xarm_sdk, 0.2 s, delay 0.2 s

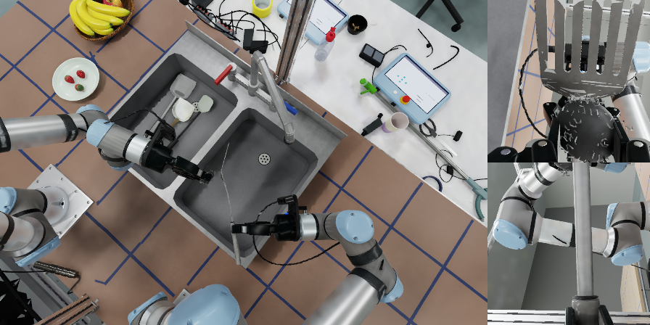R 428 -250 292, -63 76 14, -10 10 -99, 20. L 482 -97 306, 29 -94 -19, 18 -14 97, 39. Camera 492 -229 976, 13 12 -98, 64 -77 -1
right.set_servo_cartesian([427.9, -249.8, 292.5, -81.8, 0.9, 40.0])
right.set_gripper_position(188)
left.set_servo_cartesian([482.5, -97.5, 306.3, 101.0, 7.1, 18.8])
left.set_gripper_position(374)

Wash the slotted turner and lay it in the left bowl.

right.set_servo_cartesian([427.4, -249.3, 293.0, -79.1, 1.4, 40.0])
right.set_gripper_position(0)
left.set_servo_cartesian([486.5, -97.6, 306.0, 99.4, 5.8, 18.6])
left.set_gripper_position(0)
